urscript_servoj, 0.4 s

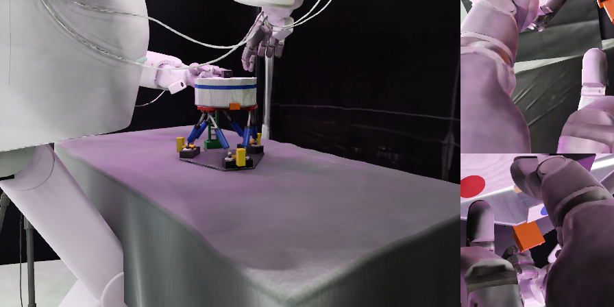R joints 90 -37 10 84 -90 42 7, 479 -34 253, -27 19 -94, -86 -49 15, 24, tips -49 -80 195, -46 -110 194, -27 -78 95, -8 -80 90, 11 -87 79. L joints 54 -45 39 64 -53 40 19, 499 151 231, -34 -94 -4, 87 -30 -38, 42, tips -54 69 195, -52 122 195, -30 81 94, -8 84 90, 10 90 79. Camera -225 -891 267, 58 78 -22, 80 -60 0
servoj([1.5748, -0.6422, 0.1741, 1.4580, -1.5756, 0.7271, 0.1160]) # right
rq_move(190) # right
set_thumb([-0.049, -0.080, 0.195]) # right
set_index([-0.046, -0.110, 0.194]) # right
set_middle([-0.027, -0.078, 0.095]) # right
set_ring([-0.008, -0.080, 0.090]) # right
set_little([0.011, -0.087, 0.079]) # right
servoj([0.9375, -0.7776, 0.6737, 1.1212, -0.9289, 0.7020, 0.3330]) # left
rq_move(141) # left
set_thumb([-0.054, 0.069, 0.195]) # left
set_index([-0.052, 0.122, 0.195]) # left
set_middle([-0.030, 0.081, 0.094]) # left
set_ring([-0.008, 0.084, 0.090]) # left
set_little([0.010, 0.090, 0.079]) # left

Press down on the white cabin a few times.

servoj([1.5742, -0.6361, 0.1676, 1.4383, -1.5698, 0.7348, 0.1301]) # right
rq_move(183) # right
set_thumb([-0.049, -0.081, 0.195]) # right
rq_move(133) # left
